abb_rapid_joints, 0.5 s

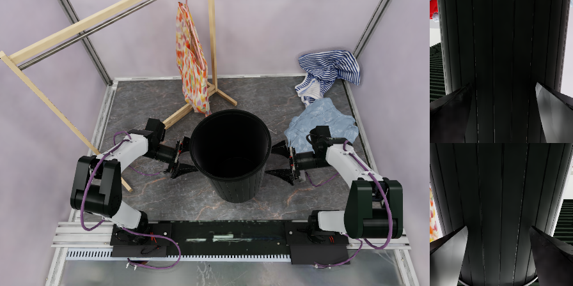R joints 0 76 41 -54 -70 91, 193 -135 194, 1 94 -34, -100 1 -1, 71. L joints -11 88 49 -47 68 -96, 212 90 178, -15 -92 -37, 99 -15 -2, 71. Camera -178 7 963, 50 4 -87, 0 -100 -4
T_ROB_R: MoveAbsJ [-0.2,76.4,41.1,-54.2,-69.8,91.1], vmax, fine, tool0;
T_ROB_R: g_MoveTo 71.2;
T_ROB_L: MoveAbsJ [-11.0,87.6,49.0,-47.3,68.3,-95.5], vmax, fine, tool0;
T_ROB_L: g_MoveTo 71.1;

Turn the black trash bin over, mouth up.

T_ROB_R: MoveAbsJ [0.8,80.1,36.6,-48.3,-67.1,91.3], vmax, fine, tool0;
T_ROB_R: g_MoveTo 69.5;
T_ROB_L: MoveAbsJ [-13.1,90.1,46.3,-41.3,71.3,-97.0], vmax, fine, tool0;
T_ROB_L: g_MoveTo 70.2;
